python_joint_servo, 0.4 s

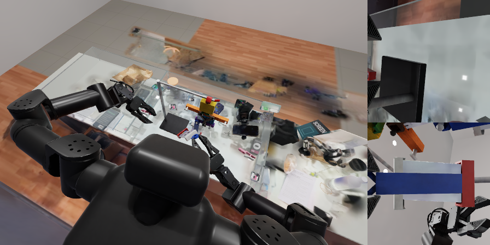R joints -40 -52 98 -99 147 61 10, 324 4 225, 41 83 37, -90 43 2, 29. L joints -56 84 -72 -102 -142 -4 59, 388 303 117, 6 -67 -74, 99 10 -1, 50. Camera 22 -66 894, 46 21 -86, 41 -91 0
right.servo_j([-0.691, -0.914, 1.716, -1.728, 2.560, 1.068, 0.173])
right.gripper.move(0.029)
left.servo_j([-0.970, 1.467, -1.263, -1.776, -2.479, -0.069, 1.029])
left.gripper.move(0.050)

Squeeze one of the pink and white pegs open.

right.servo_j([-0.462, -1.038, 1.616, -2.154, 2.756, 0.624, 0.833])
right.gripper.move(0.000)
left.servo_j([-1.024, 1.310, -1.257, -1.482, -2.709, -0.121, 1.134])
left.gripper.move(0.049)
